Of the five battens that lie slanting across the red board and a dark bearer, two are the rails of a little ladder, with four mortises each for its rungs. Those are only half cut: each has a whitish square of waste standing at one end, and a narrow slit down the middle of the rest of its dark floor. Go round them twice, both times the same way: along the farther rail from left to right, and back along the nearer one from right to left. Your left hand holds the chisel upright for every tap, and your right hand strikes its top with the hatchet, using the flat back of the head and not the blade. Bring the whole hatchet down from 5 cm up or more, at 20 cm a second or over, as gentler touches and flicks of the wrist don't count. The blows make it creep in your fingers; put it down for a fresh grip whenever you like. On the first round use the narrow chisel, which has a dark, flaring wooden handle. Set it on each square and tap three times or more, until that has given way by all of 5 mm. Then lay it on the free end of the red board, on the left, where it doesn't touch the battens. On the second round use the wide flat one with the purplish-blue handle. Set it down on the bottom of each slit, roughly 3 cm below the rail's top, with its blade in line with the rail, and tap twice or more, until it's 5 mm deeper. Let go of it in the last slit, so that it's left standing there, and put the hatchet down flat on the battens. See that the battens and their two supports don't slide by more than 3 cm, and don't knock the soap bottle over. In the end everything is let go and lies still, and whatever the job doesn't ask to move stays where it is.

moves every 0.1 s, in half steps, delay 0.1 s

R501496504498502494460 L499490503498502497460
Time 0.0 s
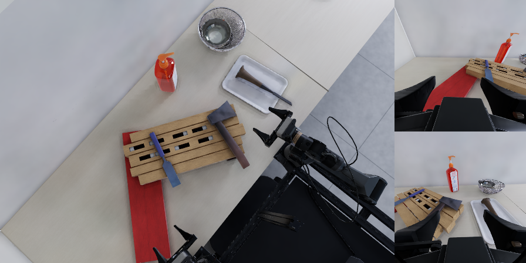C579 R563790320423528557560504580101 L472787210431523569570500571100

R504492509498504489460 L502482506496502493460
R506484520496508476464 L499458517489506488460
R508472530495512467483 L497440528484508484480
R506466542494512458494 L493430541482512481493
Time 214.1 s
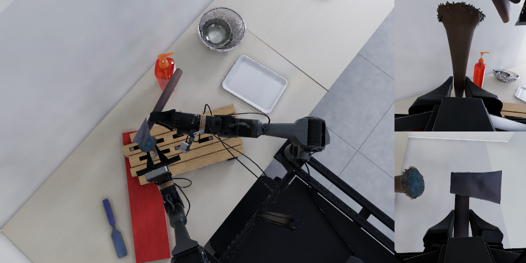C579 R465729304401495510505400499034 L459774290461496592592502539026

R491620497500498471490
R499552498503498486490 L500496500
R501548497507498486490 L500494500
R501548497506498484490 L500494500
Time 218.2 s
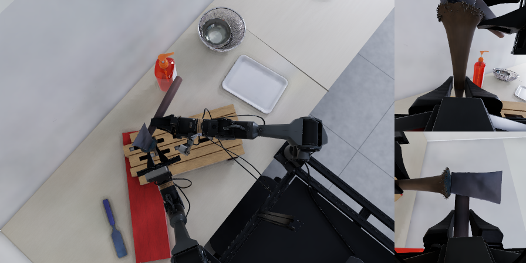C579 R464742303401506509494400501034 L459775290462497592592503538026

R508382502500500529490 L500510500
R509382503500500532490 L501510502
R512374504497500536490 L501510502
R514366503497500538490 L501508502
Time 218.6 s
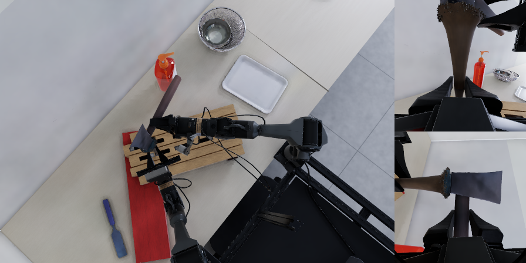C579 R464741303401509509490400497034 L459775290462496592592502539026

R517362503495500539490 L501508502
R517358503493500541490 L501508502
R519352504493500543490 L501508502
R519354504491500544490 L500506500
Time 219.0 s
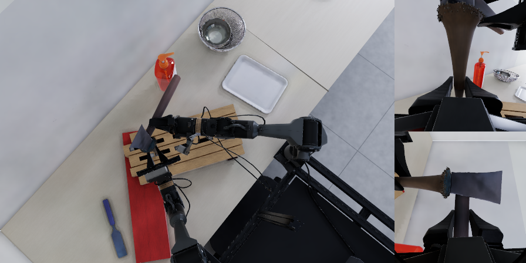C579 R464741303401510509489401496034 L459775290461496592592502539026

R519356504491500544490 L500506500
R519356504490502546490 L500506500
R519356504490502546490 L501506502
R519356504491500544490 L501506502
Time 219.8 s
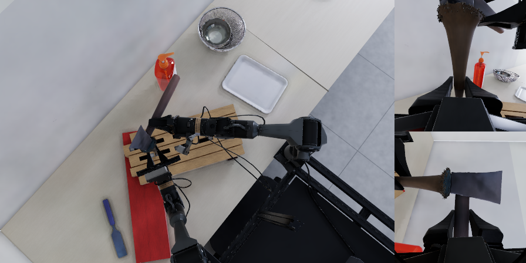C579 R463741303401511509488401495034 L459775290461496592592502539026

R522358504491500547490 L500504500
R522358504491500547490 L500504500
R522358504491500547490 L500504500
R522358504491500547490
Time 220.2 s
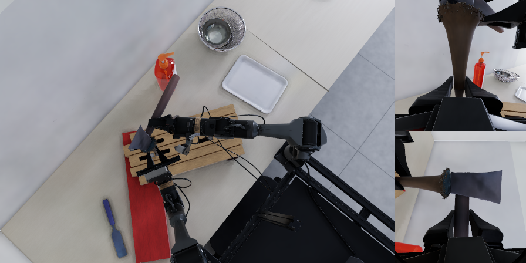C579 R463740303401512509487401495034 L459775290461496592592502539026

R524358503491500547490
R525358505491500547490
R524370503493500543490
R522388500495500539490
R516416502500500532490
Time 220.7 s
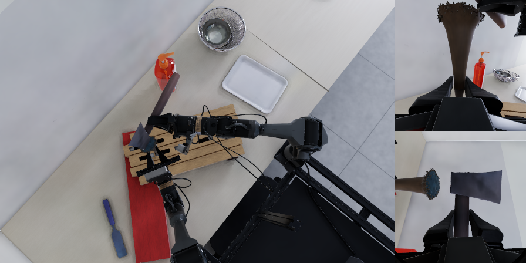C579 R464731303400504508496400498034 L459775290461496592592502539026

R509452503500500522490
R502482503501500512490
R498504504
R495512503
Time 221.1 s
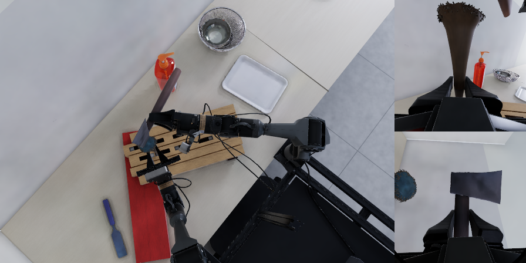C579 R465721302401491508509400499034 L459775290461496592592502539026

R495516503
R496514501
R496512501
R496508501
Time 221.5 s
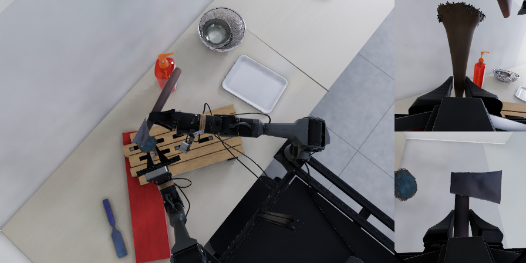C579 R465722303401491509509400499034 L459775290461496592592502539026

R497504499
hold
hold
hold
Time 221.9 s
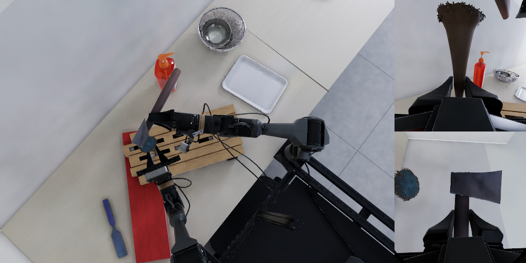C579 R465723303401492509508400499034 L459775290461496592592502539026

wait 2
R493552500498500487490
R483654499497500466490
R484700501497500456490
R487666499497500463490
R492602498498500475490
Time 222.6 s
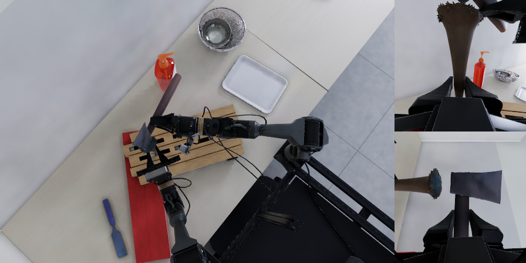C579 R464739303400503509498400501034 L459775290461496592592502539026

R496546498504500485490
R497546495506500484490
R498546497506500484490
R497546495506500484490
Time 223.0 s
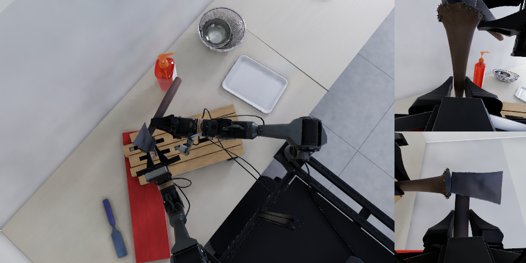C579 R464742303400504509496400503034 L459775290461496592592502539026

R496546498504498485490
R496542498504498485490
R498542497503498486490
R498540497503500486490
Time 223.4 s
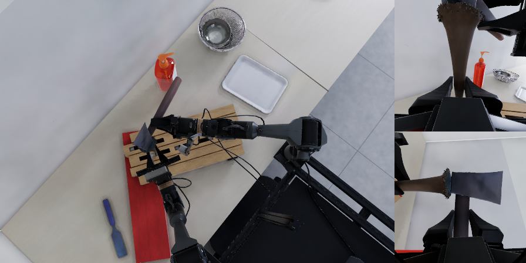C579 R464742303400504509496400502034 L459775290461496592592502539026

R497538499503500486490
R497536499504500488490
R497534499502500489490
R497532499502500489490
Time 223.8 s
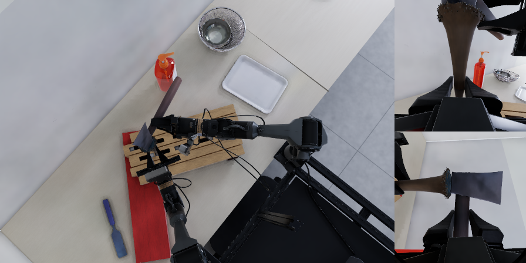C579 R464742303401504509496400502034 L459775290461496592592502539026

R497532499502500489490
R497530499502500492490
R497528499502500492490
R497524499502500492490
R497524499502500492490
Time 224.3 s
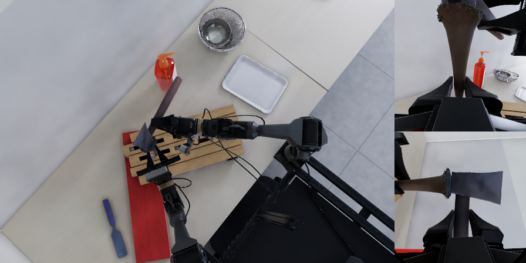C579 R464742303401505509496400501034 L459775290462496592592502539026

R497522499501500494490
R497522499501500494490
R497520499501500494490
R498520501
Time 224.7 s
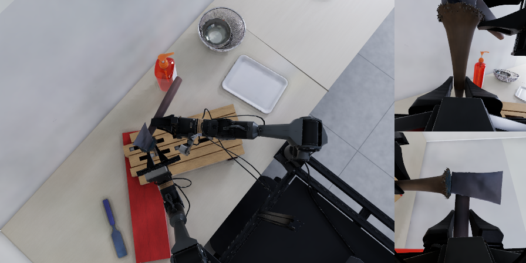C579 R464742303401505509496400501034 L459775290462496592592502539026

R498518501
R498518501
R498516501
R500516500
R500516500
R498514501
R498514501
R500514500
R500514500
R500514500
R498512501
R500512500
R500512500
R500512500
R498512501
R498512501
R500512500
R500484500501500502490
R501456502501500509490
R504410502502500518490
R508366502503500529490
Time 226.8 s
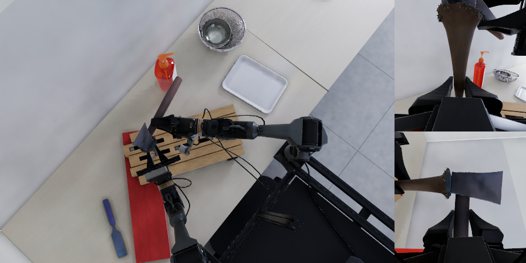C579 R464742303401505509495400501034 L459775290461496592592502539026

R513344501502500535490
R514354500501500538490
R521330498500500546490
R523332499496500548490
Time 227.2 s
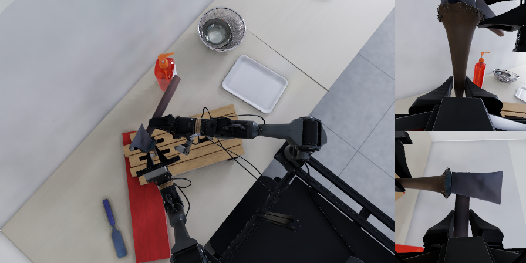C579 R463741303401510509489401497034 L459775290461496592592502539026

R523336499495500547490
R524338500492500549490
R524340500492500549490
R524340500490500550490
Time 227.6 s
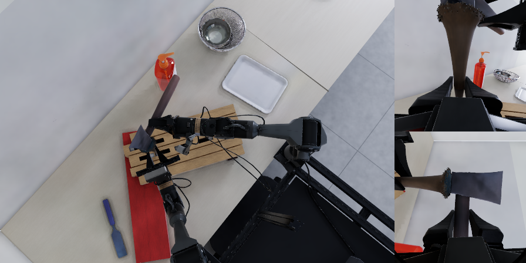C579 R463741303401511509488401495034 L459775290461496592592501539026

R524340500490500550490
R524346500492500549490
R524350500492500549490
R522358500492500546490
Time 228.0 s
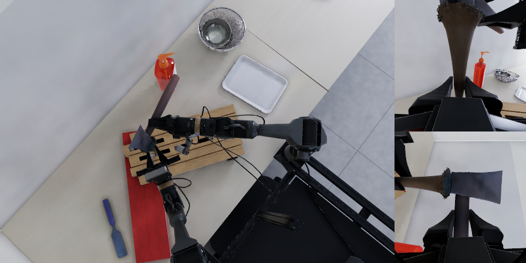C579 R463739303401511509488401495034 L459775290461496592592502539026

R522370500493498543490
R522392500495498539490
R517420501498500530490
R509454499503500519490
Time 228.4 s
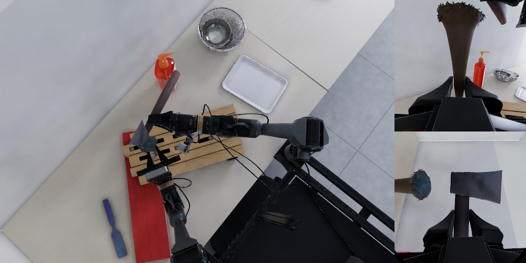C579 R464727303400499509501400500034 L459775290462496592592503539026

R500482500504500509490
R497502499
R496510501
R496512501
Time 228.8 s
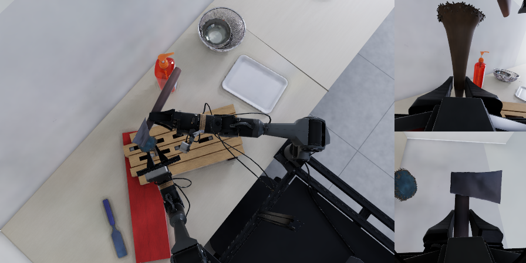C579 R465721303401491509509400499034 L459775290462496592592503539026

R496512501
R496512501
R496510501
R497508499
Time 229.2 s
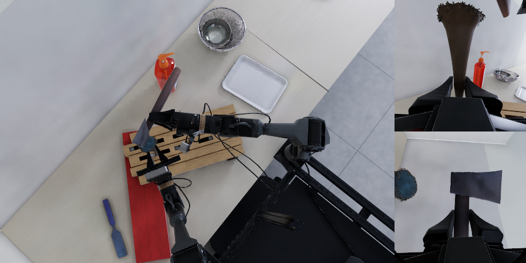C579 R465722303401491509508400498034 L459775290462496592592503539026

hold
hold
hold
hold
